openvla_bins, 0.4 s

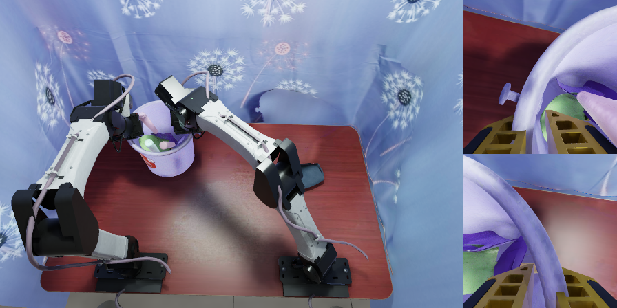R -130 -89 861, -15 5 99, 98 -9 15, 10. L -298 -72 845, -2 1 100, 98 -19 2, 10. Camera 865, 1 -51 -86

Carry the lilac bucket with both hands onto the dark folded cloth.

210 142 104 126 136 142 0 206 130 108 127 133 142 0
